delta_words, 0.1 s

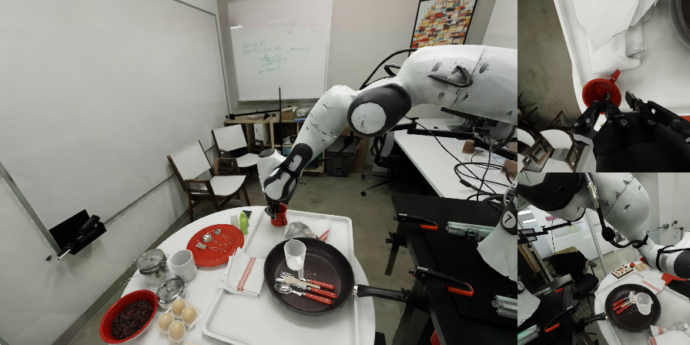R 28 631 827, 9 98 15, -48 17 -86, 40. Camera 712, -4 44 90, 100 8 0

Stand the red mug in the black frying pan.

R left 1 down 9 away 1 tipaway 0 open 1
